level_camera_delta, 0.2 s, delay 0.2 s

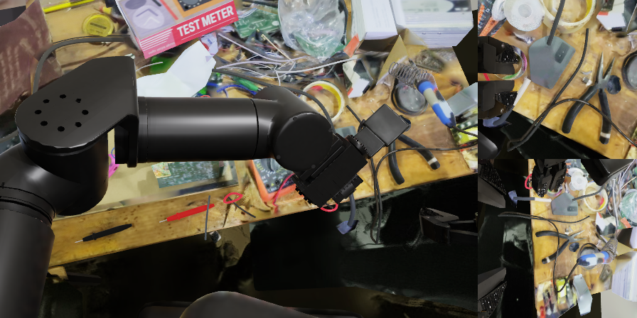R 328 662 129, -8 89 44, 99 0 17, 82. L 179 796 205, 23 95 21, 66 0 -75, 9. Camera 814, 0 96 29, 100 0 0

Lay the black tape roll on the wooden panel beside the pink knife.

R500500500500500500500 L500493500500500500491
